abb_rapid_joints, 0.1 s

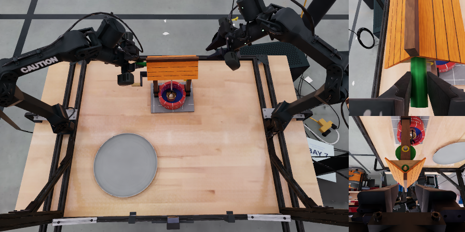R joints -41 83 88 -56 -31 -31, 168 -135 314, -2 77 -64, -100 -3 0, 32. L joints 28 81 78 -45 3 31, 164 112 257, 24 -62 -74, -96 -2 -29, 16. Camera -304 6 933, 36 -2 -93, -2 -100 2
T_ROB_R: MoveAbsJ [-40.9,83.0,88.0,-55.9,-30.8,-31.1], vmax, fine, tool0;
T_ROB_R: g_MoveTo 31.6;
T_ROB_L: MoveAbsJ [27.6,80.9,78.5,-45.5,3.5,30.7], vmax, fine, tool0;
T_ROB_L: g_MoveTo 15.9;

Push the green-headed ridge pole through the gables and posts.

T_ROB_R: g_MoveTo 32.0;
T_ROB_L: MoveAbsJ [27.3,81.5,78.8,-45.0,3.3,30.2], vmax, fine, tool0;
T_ROB_L: g_MoveTo 0.0;
